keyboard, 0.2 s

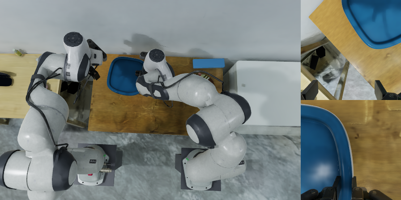R -24 1268 401, -14 99 1, 99 14 -6, 21. L -310 1102 381, -8 100 -3, 72 4 -69, 88. Camera 1358, 0 98 21, 100 0 0

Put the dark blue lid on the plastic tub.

R> r1 x17
